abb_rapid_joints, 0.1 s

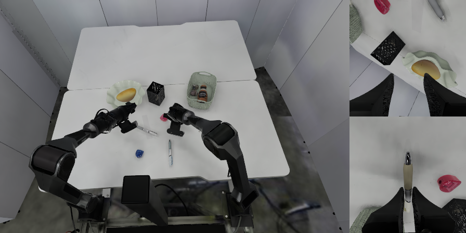R joints 37 124 -86 -22 44 -114, 401 -68 50, 35 -6 -93, 24 97 3, 10. L joints -20 94 -52 19 2 119, 418 170 151, 72 -23 -66, -19 85 -50, 46. Camera -124 -49 963, 52 0 -86, -2 -100 -1
T_ROB_R: MoveAbsJ [37.1,123.9,-85.6,-22.4,43.9,-114.2], vmax, fine, tool0;
T_ROB_R: g_MoveTo 10.1;
T_ROB_L: MoveAbsJ [-19.6,93.8,-52.0,19.3,2.2,119.0], vmax, fine, tool0;
T_ROB_L: g_MoveTo 45.8;

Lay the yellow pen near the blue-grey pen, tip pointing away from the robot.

T_ROB_R: MoveAbsJ [36.4,122.8,-84.9,-19.6,46.4,-104.9], vmax, fine, tool0;
T_ROB_R: g_MoveTo 0.0;
T_ROB_L: MoveAbsJ [-20.3,95.1,-53.6,21.3,4.4,116.9], vmax, fine, tool0;
T_ROB_L: g_MoveTo 46.3;
